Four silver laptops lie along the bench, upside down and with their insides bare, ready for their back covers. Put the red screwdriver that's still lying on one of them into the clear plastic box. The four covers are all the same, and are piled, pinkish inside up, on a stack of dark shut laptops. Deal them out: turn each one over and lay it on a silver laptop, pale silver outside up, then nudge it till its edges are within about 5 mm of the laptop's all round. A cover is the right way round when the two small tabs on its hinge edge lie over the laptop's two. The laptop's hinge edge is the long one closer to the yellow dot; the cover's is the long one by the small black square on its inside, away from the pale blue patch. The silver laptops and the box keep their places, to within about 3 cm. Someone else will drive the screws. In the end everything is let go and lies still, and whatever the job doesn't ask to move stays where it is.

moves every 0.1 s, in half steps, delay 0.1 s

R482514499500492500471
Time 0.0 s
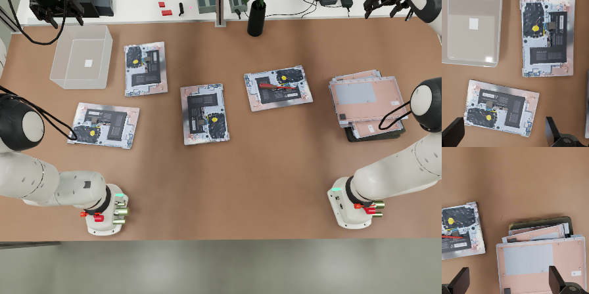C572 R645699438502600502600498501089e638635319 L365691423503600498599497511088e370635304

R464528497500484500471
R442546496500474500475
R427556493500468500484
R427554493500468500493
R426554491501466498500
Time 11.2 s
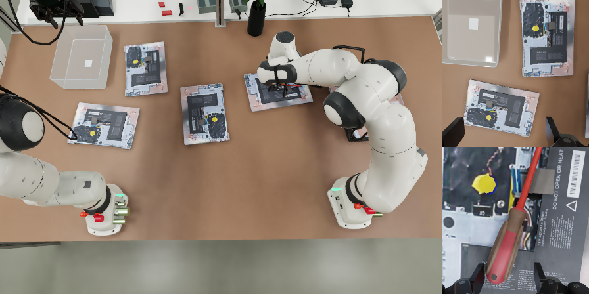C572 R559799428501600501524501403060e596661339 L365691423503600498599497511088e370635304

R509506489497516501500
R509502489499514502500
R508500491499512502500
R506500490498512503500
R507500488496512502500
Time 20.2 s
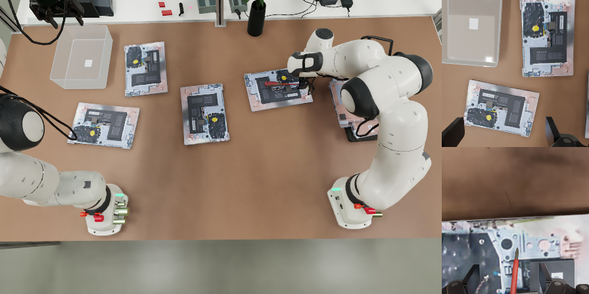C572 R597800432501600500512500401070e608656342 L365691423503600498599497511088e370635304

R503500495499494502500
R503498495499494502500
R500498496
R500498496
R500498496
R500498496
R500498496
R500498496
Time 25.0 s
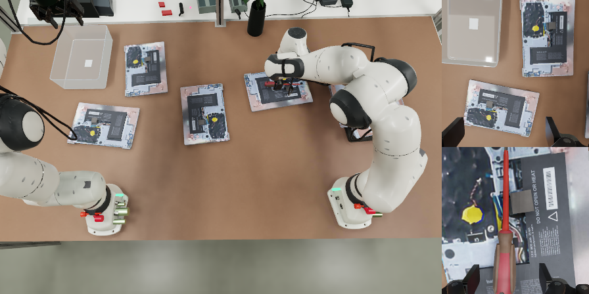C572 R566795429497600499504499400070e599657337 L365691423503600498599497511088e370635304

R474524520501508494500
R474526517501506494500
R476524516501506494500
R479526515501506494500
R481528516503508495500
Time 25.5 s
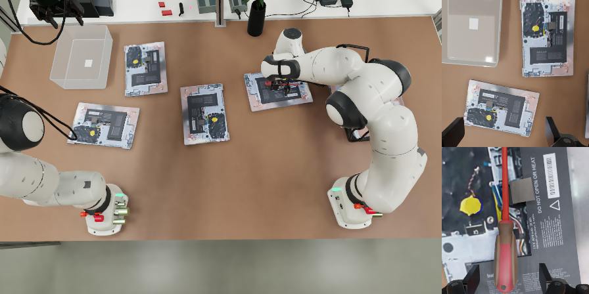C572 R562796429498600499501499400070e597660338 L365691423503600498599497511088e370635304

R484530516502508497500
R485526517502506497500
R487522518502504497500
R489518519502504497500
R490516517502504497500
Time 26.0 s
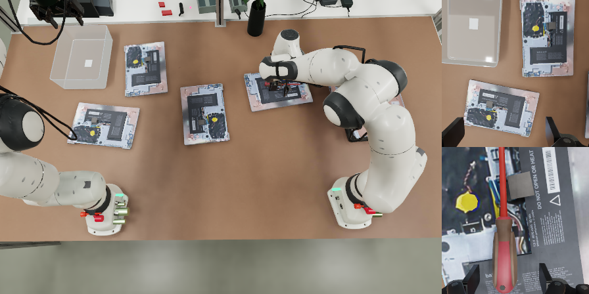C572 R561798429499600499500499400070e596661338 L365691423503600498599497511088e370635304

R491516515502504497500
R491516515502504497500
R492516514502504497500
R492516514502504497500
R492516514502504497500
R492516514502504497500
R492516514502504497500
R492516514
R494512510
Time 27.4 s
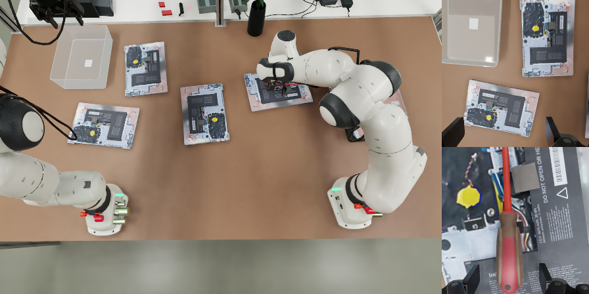C572 R560800431500600499498499400070e594664339 L365691423503600498599497511088e370635304

R505498503
R505498503
R505498503
R505498503
R505498503
R505498503
R503498502
R503498502
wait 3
R500498500501500498460
R500498500500500500460
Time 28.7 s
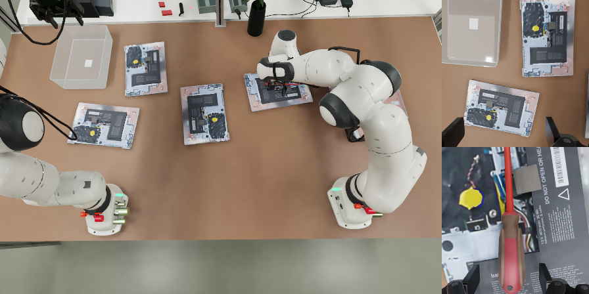C572 R560800431500600500498500400067e594663339 L365691423503600498599497511088e370635304

R500500500500500500460
R501500498500500500460
R501500498500500500460
R501500498500500500462
R501500498500500500469
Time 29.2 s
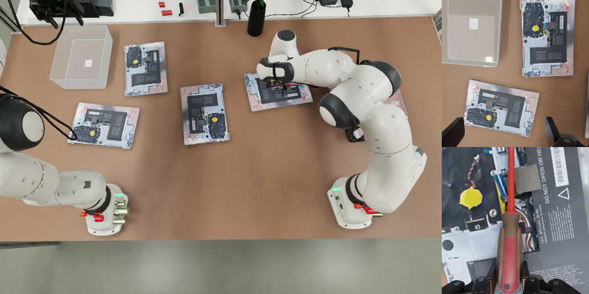C572 R560800431500600500498500400031e594663339 L365691423503600498599497511088e370635304

R501500498500500500470
R501500498500500500470
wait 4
R497476498500492504490 L521506501500500496488
R492452498499484509490 L539510500500500493488
R484424495501474514490 L564518501501500487489
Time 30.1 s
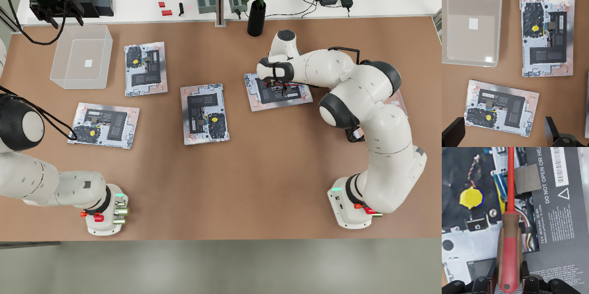C572 R560799431500600500499500400031e595662339 L366691423504600498599496511078e370635304

R479398492500464519490 L583524501502500485500
R483404485499468518490 L573524502503500488500
R480406479498466522490 L579524501503498488500
R478410475498464522490 L586524500502498485500
R476418474498464522490 L585522498502496485500
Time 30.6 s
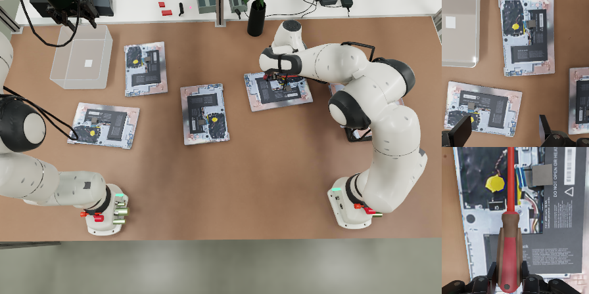C572 R556786432493600501515502401031e599657336 L378695424511599497599489509076e371635304

R470420473500462523490 L590524498502498485500
R464420471502460524490 L594524498503496483500
R463426473503462525490 L590524498503496483500
R461428472503462525490 L593524497503496483500
R458430473505460526490 L594524496502496485500
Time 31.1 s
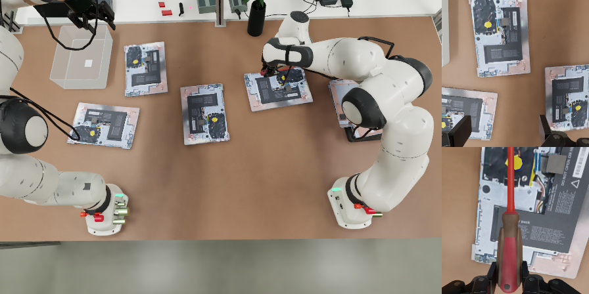C572 R549773430481598500536507407031e606651334 L396699424522597498597478508076e372635304

R462436475504462524490 L589522495504496486500
R457438474506462525490 L594522496504498486500
R455440473509462524490 L595524497502498485500
R456444476509464524490 L588522497502496485500
R454446475511464525490 L590524498502496485500
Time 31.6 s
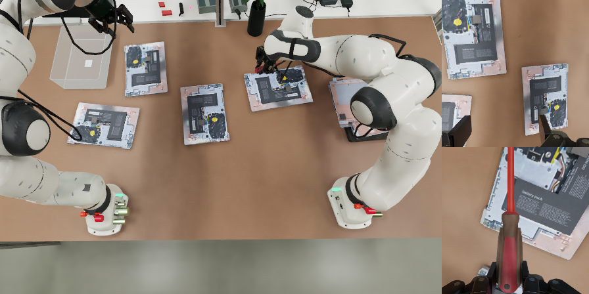C572 R542765428470595499552516416031e609648332 L411702424530595499595470507076e374635304

R452446476511462525490 L593526500503496483500
R455450478512464523490 L590526502502496485500
R452450478514464523490 L592526502502496485500
R450450479516464524490 L594528503500496484500
R450452482516466524490 L590526505500496484500
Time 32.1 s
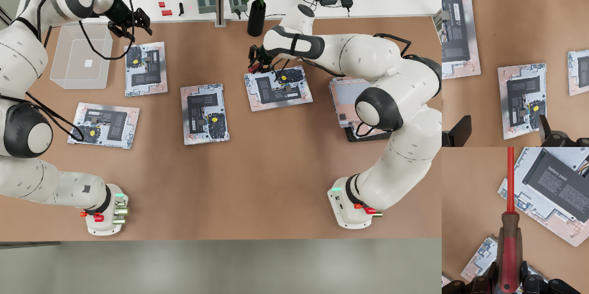C572 R533759425460591498565527429031e610647331 L428706424539592500592461506076e376635304

R449452484518466525490 L593528504500496484500
R447452487520466526490 L595528505502496485500
R450454491519470523490 L590526505502496485500
R448454494521470524490 L593528504501498482500
R445454495522470525490 L593528504501498482500
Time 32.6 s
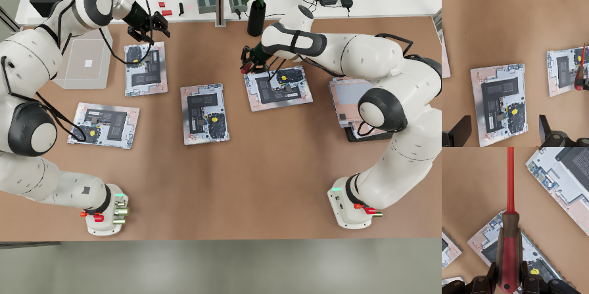C572 R523754421450586496573540445031e611646330 L444710424548588500588452506076e378636307

R445454498523472523490 L587528506501498482500
R445454498525472524490 L590530505501498482500
R443452498527470525490 L593530504502500480500
R447454499527472525490 L587528506504500481500
R446452500528472524490 L590532505505502480500
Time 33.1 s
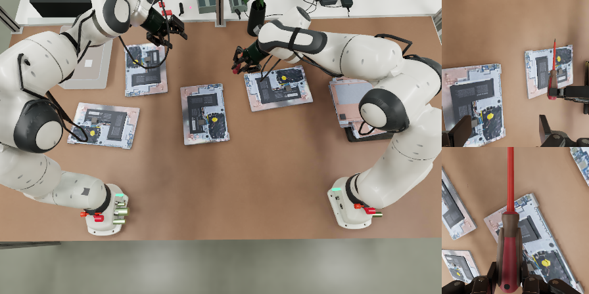C572 R512748417439579495575556466031e611646330 L463715424558581501581442507076e381638311

R447452503530474525490 L590534505506502478500
R449454504528476524490 L586532505506502478500
R449452504530476525490 L586538505505502475500
R449450504530476525490 L587542506506502471500
R456454507527480521490 L573538507507500474500
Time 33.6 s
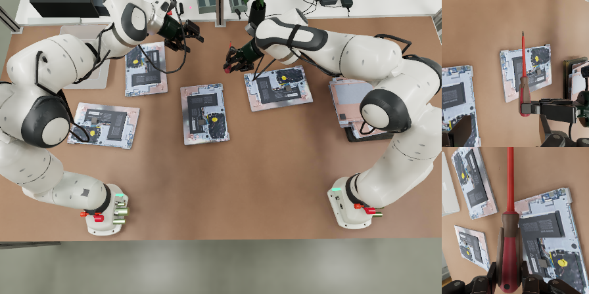C572 R504742415431572495572567484031e611646330 L477719425569573502573431506076e383641316

R460456509525482520490 L565544509505500480500
R462456510525484520490 L559546507505500487500
R471464513520488517490 L559546507505500491500
R482474515516494512490 L559542507505500496500
R491482518512496507490 L550532509
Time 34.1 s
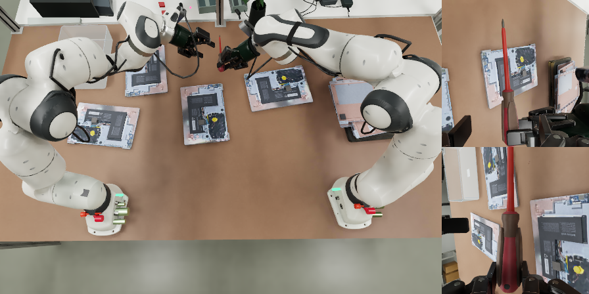C572 R498737413425566494566575499031e611646330 L488728424576565503565424505076e386644321

R494486517509498505490 L544524512
R494486517509500505490 L538518514
R494488517508500507490 L535516516
R495488516506500506490 L530514513
R495488516506500506490 L528512512
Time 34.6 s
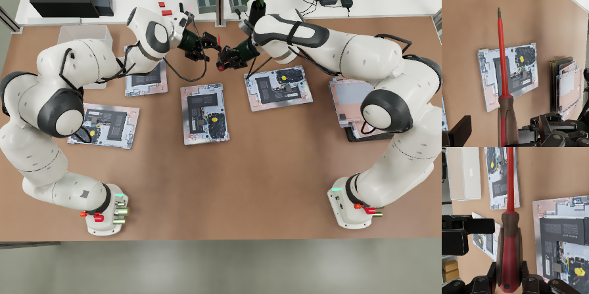C572 R498736413425566494566575501031e611646330 L494733424576565503565424504076e389647325

R495488516507500504490 L528512512
R493488515507500504490 L528512512
R493488515507500504490 L528512512
R493488515507500504490 L526512511
R493488515507500504490 L522508511
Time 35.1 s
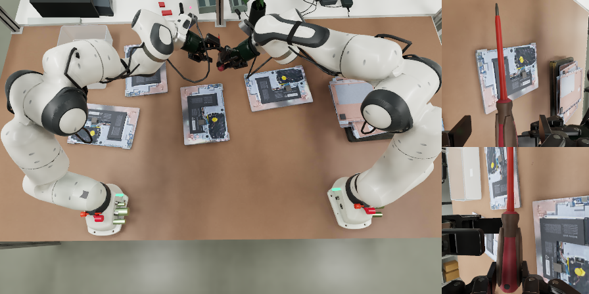C572 R498736413425566494566575501031e611646330 L497735425576565503565424504076e390648327

R493488515507500504490 L517504510
R496490514507500504490 L513500510
R498494511504500505490 L512500512
R498498508 L509500508
R498500503 L508500507
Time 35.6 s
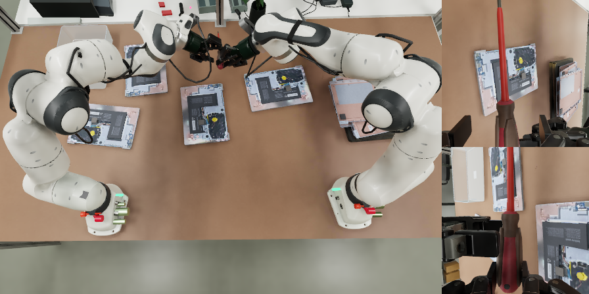C572 R497734415424565496565576503031e612646330 L498736425576565503565424504076e391649328

R498502503 L509500505
L507500504
L507500504
L507502504
L507502504
L507502504
L507502504
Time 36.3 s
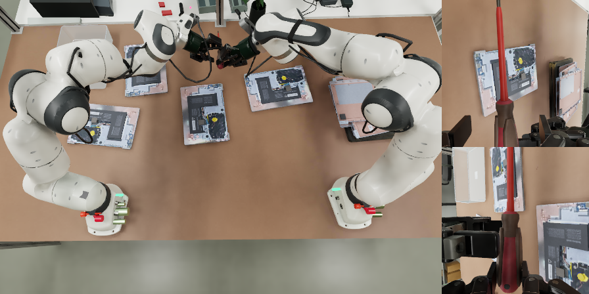C572 R497735415423564496564577503031e612646331 L499736426576565503565424504076e391649328

L507500504
L507500504
L505500503
L503500502
hold
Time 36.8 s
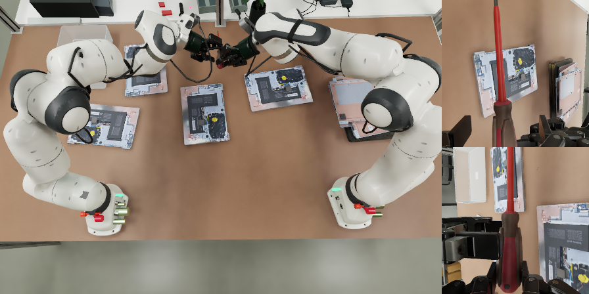C572 R497735415423564496564577503031e612646331 L499736426576565504565424504076e391649328

hold
L502498501501500498460
L502498501499500497460
L502500501498500499460
L500500500500500500460
L500500500500500500460
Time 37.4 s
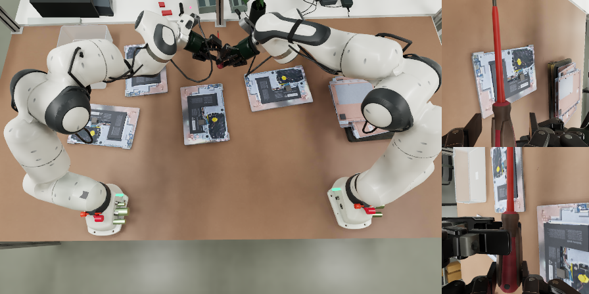C572 R497735415423564496564577503031e612646331 L499736426577564504564423503047e391650328

L500500500500500500460
L500500500500500500462
L500500500500500500472
L499498497500500500475
L499498497500500500475
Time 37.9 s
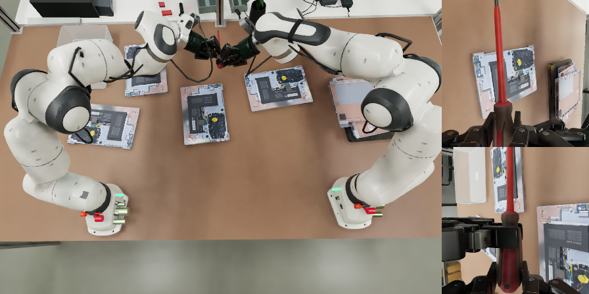C572 R497735416423564497564577503031e612646331 L499736426577564504564423503025e391650329

L499498497500500500475
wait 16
R499500497500500500532
R499500497500500500532
R499500497500500500532
R502500501501500498523 L496500500
R506502506501500498515 L491502504
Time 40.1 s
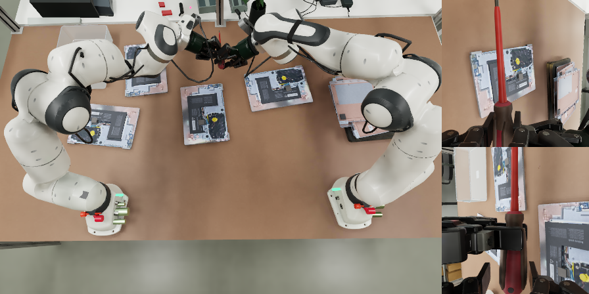C572 R496734414423564496564577503052e611646331 L501735426577564504564423503025e391650328

R508502507501502498506 L491502504
R508502507 L491504504
R508502507 L492504502
R508502507 L493504500
R508502507 L495504501
R508502507 L495504501
R508502507 L495504501
R507502504 L495504501
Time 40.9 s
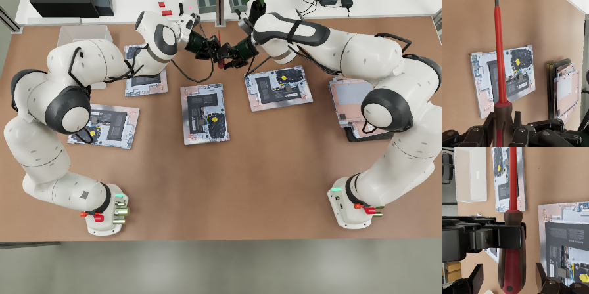C572 R496734415423564496564577503063e611646331 L500735426577564504564423503025e391650328

R505500503 L495504501
L495504501
R517488499 L495502501
R531474500 L496502500
R552456499
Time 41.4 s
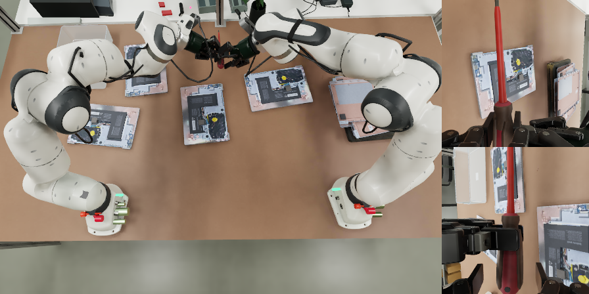C572 R497734416423564497564577503063e612646331 L500736426577564504564423504025e391650329

R571440494
R567446486
R580448480498496496500
R584454476500494493500
R591456473501494491500
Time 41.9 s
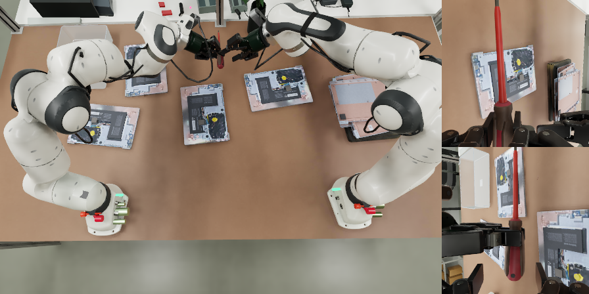C572 R506726419423564499564577503063e617642326 L500736426577564504564423504025e391650328

R600466469503496490500 L483502501
R606474463503498490500 L468506507498500503490
R612482457503496490500 L454508507498498503490
R588490457501494491500 L460506504
R588496457502494492500 L452508502496500502490
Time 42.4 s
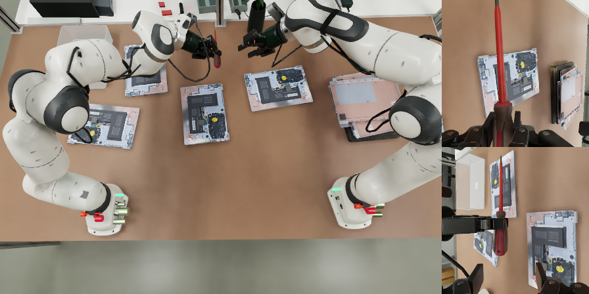C572 R522720418425567502567574505063e623636318 L495737428576565506565424504025e390649328

R591500457502494492500 L443508501495500504490
R601502456502494492500 L433508502495498504490
R585502460501494494500 L446506500495500504490
R587500459501494494500 L437506500495500504490
R590500458503494495500 L430508500495498504490
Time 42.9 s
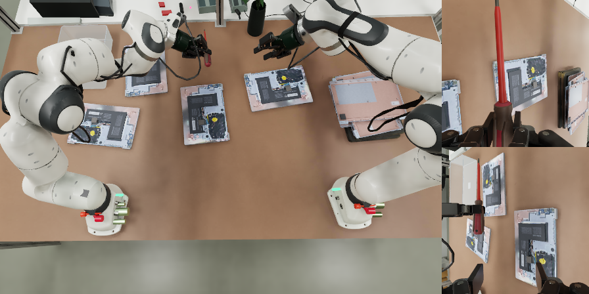C572 R538719414428569504569572507063e629633309 L484738431574567508567426507025e387647326

R599502455504494493500 L416510503494498506490
R583502459501494494500 L432508501495500504490
R584502457501494494500 L427508501494500506490
R587502456501494494500 L425508501494500506490
R597506455501494494500 L416510503494498506490
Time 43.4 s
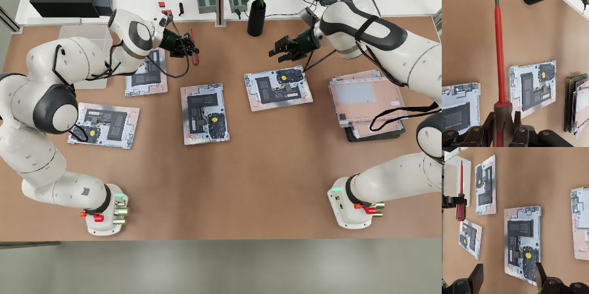C572 R553720411430571506571570508063e634631302 L469740433572569509568428511025e383645325

R580504460501494494500 L433508499495500504490
R583504459503494495500 L430508500495500504490
R584504457503494495500 L427508501494500506490
R594506456503494495500 L419510503494500506490
R578504460500494496500 L434508500494500506490
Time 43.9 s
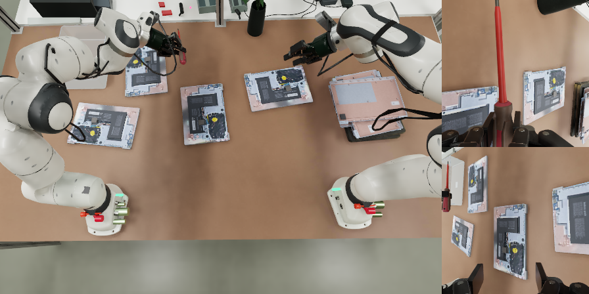C572 R568721407431572507573568510063e638630295 L455742436569571511570430515025e380644323

R580504460500494496500 L431508503494500506490
R583506459500494496500 L428508503496500507490
R593508458501494494500 L418508504496500507490
R576506462500494496500 L436506501495500504490
R579506461502494497500 L432506501495500504490
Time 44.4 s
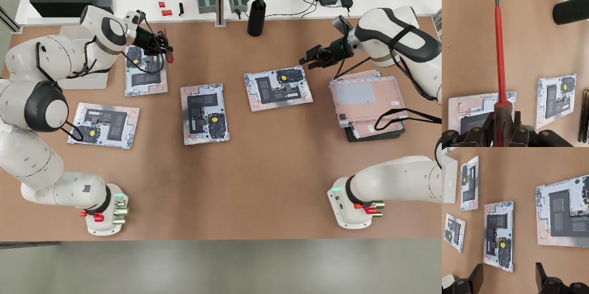C572 R581722404433574508574566511063e641630289 L441743438567574512571432518025e377643323

R580506460502494497500 L428508503495500504490
R591508457503494495500 L418510504494500506490
R575506461500494496500 L435508503495500504490
R578506460500494496500 L432508504495500504490
R580506460500494496500 L430508504497500505490
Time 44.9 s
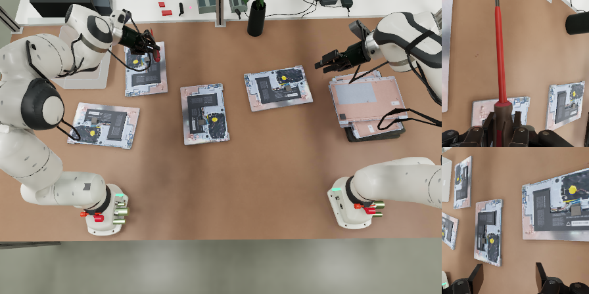C572 R596723400434575509575565512063e643631284 L427745441565575514572434521025e374643322

R590508458500494496500 L421508507496500507490
R573506464 L437506504494500506490
R575506464502496497500 L433506507495500504490
R578508463502494497500 L429508509495500504490
R589510460501494494500 L420508513495500504490
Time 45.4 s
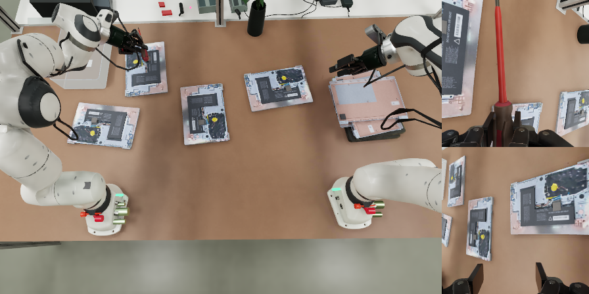C572 R611725397436576511576563513063e645631279 L412746442561577515574437525025e371643322

R573506464500494496500 L437506511495500504490
R575506464 L434508516495500504490
R576506462500494496500 L432508520495500504490
R589508460500494496500 L421512523494500506490
R573506464 L437512523495502504490
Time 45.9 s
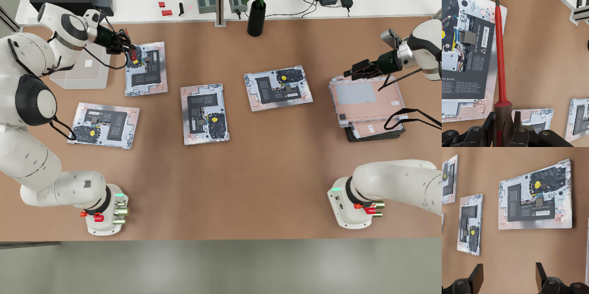C572 R624726393437577511578562514063e646632277 L399747443559579517574439528025e369643323

R575506464501496498500 L433516525495500504490
R578508463502496497500 L430520528495500504490
R586508461500494496500 L420524532494500506490
R570506465500494496500 L436524529493500503490
R572504466499494497500 L432524532493500503490
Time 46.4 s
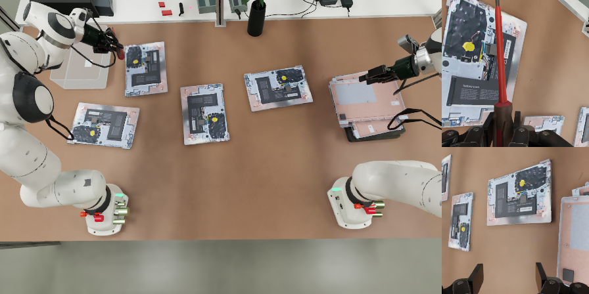C572 R639728389438578513579560515063e646632276 L384748445555581518575442531025e366644324

R578504467500494496500 L428526531495500504490
R591504466500494496500 L418528532494500506490
R576502471499494497500 L434526528495500504490
R579502473499494497500 L430526531495500504490
R584506473498494496500 L428528531495498504490
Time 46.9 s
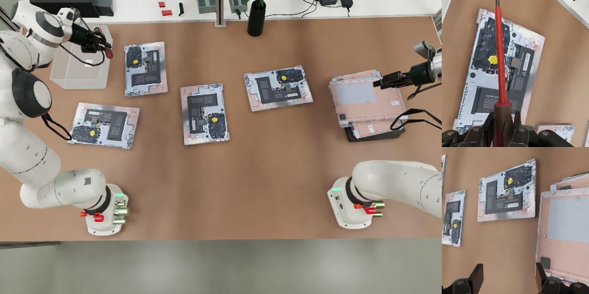C572 R653729384439578516579558517063e647632275 L369750448552583520575444535025e362646327

R596510472497494493500 L418532532494498506490
R580510476496494495500 L434530528493500503490
R583510475496494495500 L430532531492500505490
R587510475496494495500 L428536531492498505490
R598510473496494495500 L417538534494496506490
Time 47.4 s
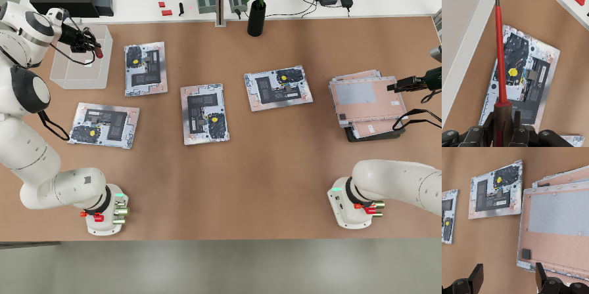C572 R666730381441579517581556517063e648632276 L356753451549584521575447538025e359648330

R583508475495494497500 L433534530494498506490
R585508474495494497500 L431540529492498505490
R588510474495492497500 L429544530494496506490
R599510471496492495500 L419548533493494508490
R583510475495494497500 L433544530494496506490
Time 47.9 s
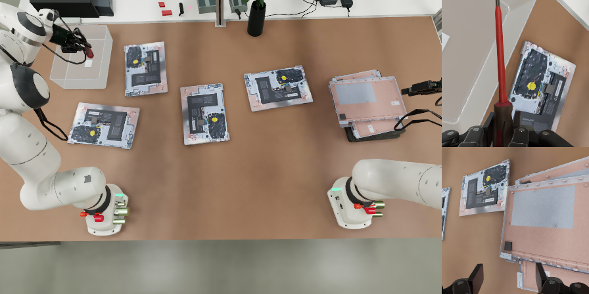C572 R680732378443580519582554518063e650631281 L343757453545586523575450542025e356652334

R586510473495494497500 L432552532494494506490
R589510472496492495500 L431558533493492508490
R599510471496492495500 L424568534494490510490
R581506474495494497500 L437560532495492509490
R581506474495494497500 L451576531496492507490
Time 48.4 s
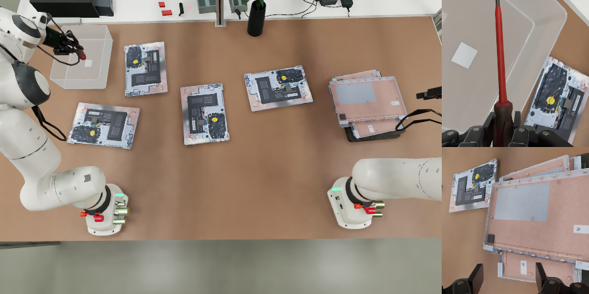C572 R697734374445581520583552519063e652631288 L329764455540588524575453547025e352657338

R583506475495494497500 L462590528496492507490
R587506475497494498500 L469604528496492507490
R597506474497494498500 L479608527495494504490
R602506475 L486608527
R578506484497496501500 L493580526
